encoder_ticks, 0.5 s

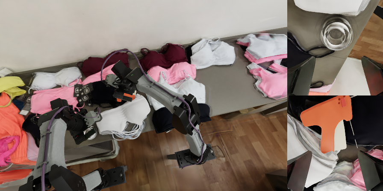R joints 36 126 116 -55 -3 -32, 416 38 115, 32 30 -90, 90 -40 19, 87. L joints 14 87 65 -67 12 86, 248 312 93, 6 -20 -98, -95 -31 1, 87. Camera 51 31 802, 42 -10 -90, -22 -97 0
2456,3478,3373,1424,2014,1688,87,2206,3040,2784,1285,2181,3022,87

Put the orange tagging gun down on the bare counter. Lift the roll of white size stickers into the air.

2469,3497,3384,1440,2023,1703,87,2206,3040,2783,1283,2181,3022,87
